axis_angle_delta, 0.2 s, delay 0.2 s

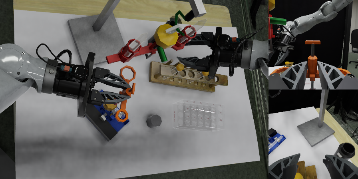R 443 -280 167, 27 73 -63, 94 -34 1, 46. L 312 -65 232, -24 -97 8, -97 24 0, 16. Camera 149 203 924, 22 -38 -90, -10 -93 37

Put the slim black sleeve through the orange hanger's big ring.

right position: 7.3 -2.8 1.1; rotation: -0.13 0.17 -0.98 7.4; gripper: 4.7
left position: 0.0 0.0 0.0; rotation: -0.67 0.26 0.69 0.1; gripper: 0.0
